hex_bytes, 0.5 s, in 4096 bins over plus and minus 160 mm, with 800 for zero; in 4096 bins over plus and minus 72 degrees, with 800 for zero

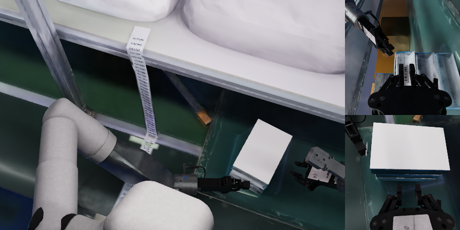R 344 1125 370, -59 67 45, 48 -15 86, 23. L 204 1172 339, 100 0 -1, 0 100 0, 10. Camera 1279, 0 90 43, 100 0 0

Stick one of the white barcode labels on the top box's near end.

800800800800800800A7F7C57FD822800800801FFF
